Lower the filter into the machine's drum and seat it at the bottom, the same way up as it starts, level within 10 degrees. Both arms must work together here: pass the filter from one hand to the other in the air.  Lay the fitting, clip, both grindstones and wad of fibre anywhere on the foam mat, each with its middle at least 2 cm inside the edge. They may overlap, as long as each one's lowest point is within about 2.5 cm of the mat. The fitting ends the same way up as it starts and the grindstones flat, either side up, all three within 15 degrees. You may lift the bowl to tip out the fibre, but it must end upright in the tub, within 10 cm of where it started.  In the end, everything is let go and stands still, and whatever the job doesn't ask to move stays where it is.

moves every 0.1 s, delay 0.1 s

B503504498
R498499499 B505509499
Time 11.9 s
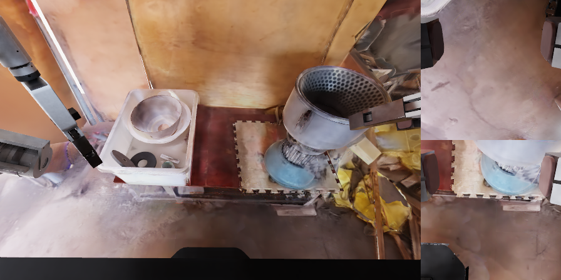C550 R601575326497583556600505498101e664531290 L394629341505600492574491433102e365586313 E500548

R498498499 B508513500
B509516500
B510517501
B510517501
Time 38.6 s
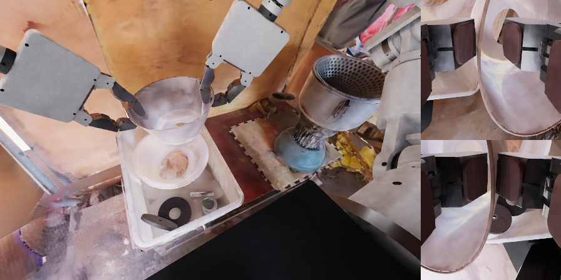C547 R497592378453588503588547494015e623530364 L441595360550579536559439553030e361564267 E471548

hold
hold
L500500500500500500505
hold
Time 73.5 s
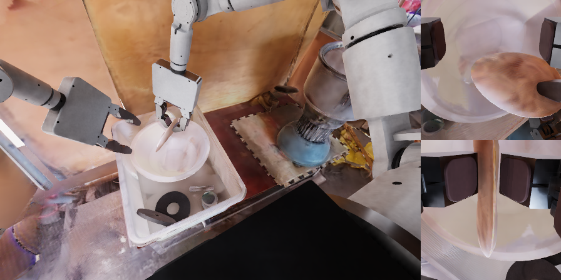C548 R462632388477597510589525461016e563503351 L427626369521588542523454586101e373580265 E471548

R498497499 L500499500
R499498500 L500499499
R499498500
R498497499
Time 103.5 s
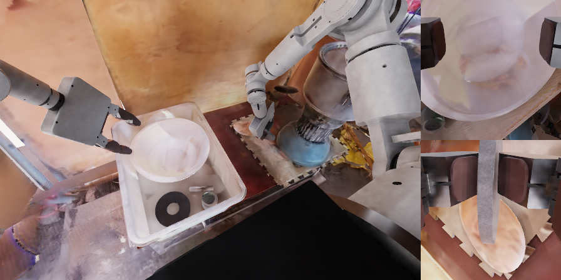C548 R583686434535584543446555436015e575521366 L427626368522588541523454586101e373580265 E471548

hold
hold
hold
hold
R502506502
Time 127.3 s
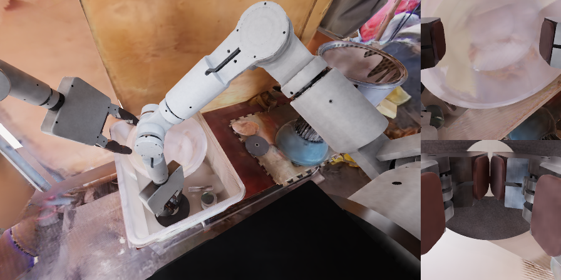C548 R462691324496600506560497580023e526526337 L427626368522588541523454586101e373580265 E471548

R500501500500500500526
R500500500500500500526
R500500500500499500526
R499498501500499500526
R499494502500500500526
R499490502500500500526
R500487502500500500526
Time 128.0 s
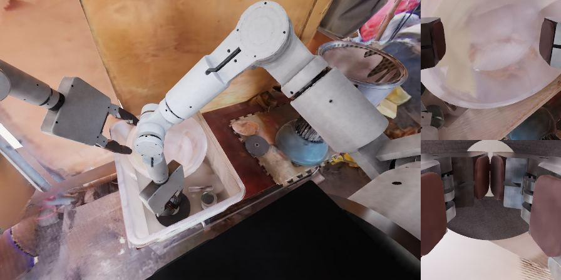C548 R463690325497600507560497580023e526526337 L427626368522588541523454586101e373580265 E471548

R499488501500500500526
R499494500500500500526
R499499500500500500526
R500500500500500500526
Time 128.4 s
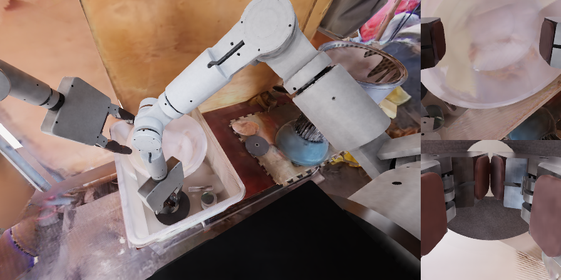C548 R463687325497600507560497580023e527524337 L427626368522588541523454586101e373580265 E471548

R500500500500500500526
R500503500500500500526
R500505499500500500526
R501505499499500500526
R501505499500500500526
R500504500500500500526
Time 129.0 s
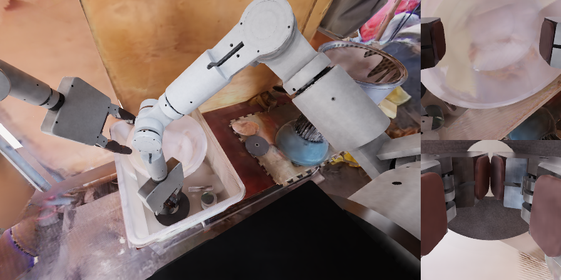C548 R462688325496600506560497580023e527524337 L427626368522588541523454586101e373580265 E471548

R501504500500500500526
R501504499500500500526
R500503499500500500526
R500503500500500500526
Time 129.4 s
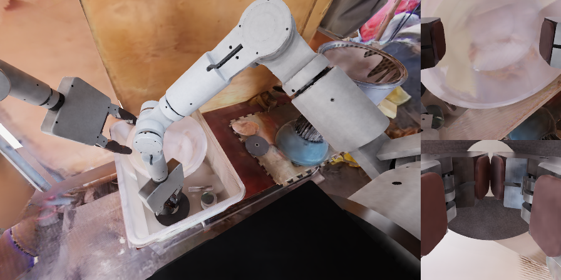C548 R462689325496600506560497580023e526525337 L427626368522588541523454586101e373580265 E471548

R501503500500500500526
R500503500500500500526
R500503500500500500525
R500503499500500500525
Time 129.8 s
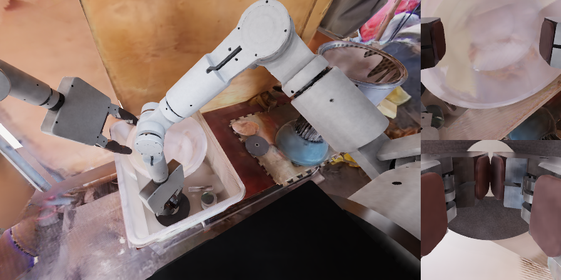C548 R462690325496600506560497580023e526526337 L427626368522588541523454586101e373580265 E471548

R500502500500500500526
R500502500500500500526
R500502500500500500493
R500503500500500500493
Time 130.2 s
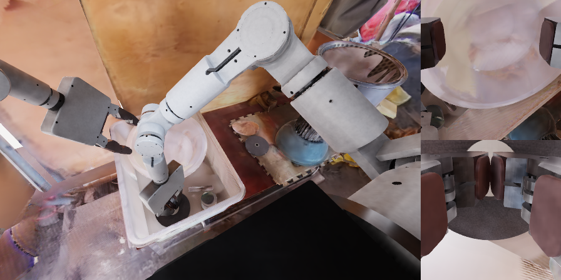C548 R462691324496600506560497580023e526526337 L427626368522588541523454586101e373580265 E471548

R500502500
R500502501500500500512
R500503501500500500512
R500504500500500500532
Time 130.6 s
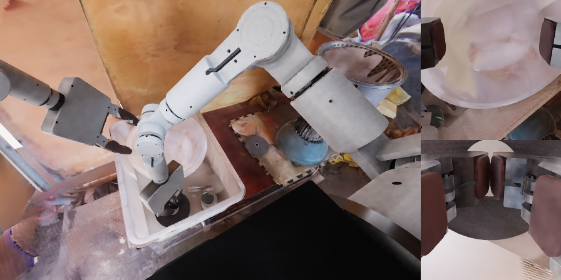C548 R462691324496600506560497580023e526526337 L427626368522588541523454586101e373580265 E471548

R499504501500500500532
R499504501500500500526
R499504501500500500526
R499504501500500500526
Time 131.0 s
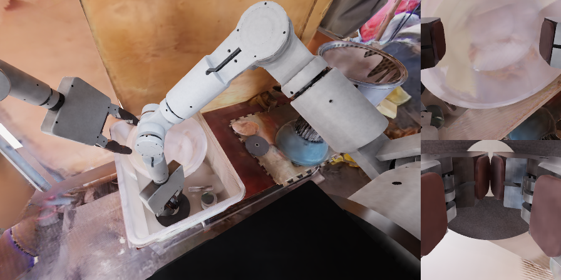C548 R462691324496600506560497580023e526526337 L427626368522588541523454586101e373580265 E471548

R499504501500500500525
R500503500500500500525
R500500500500500500526 B500500500
R500500500500500500526 B500500500
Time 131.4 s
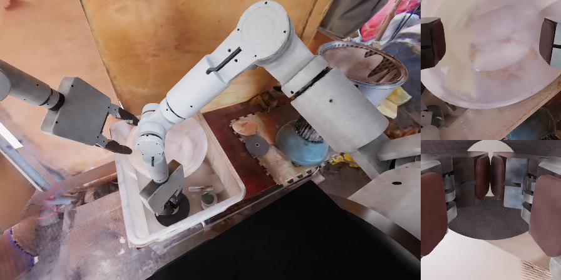C548 R462691325496600506560497580024e526526337 L427626368522588541523454586101e373580265 E471548

R504501496500500499525
R502497498500500500525
R500499499500500500525
R500497500500500500525
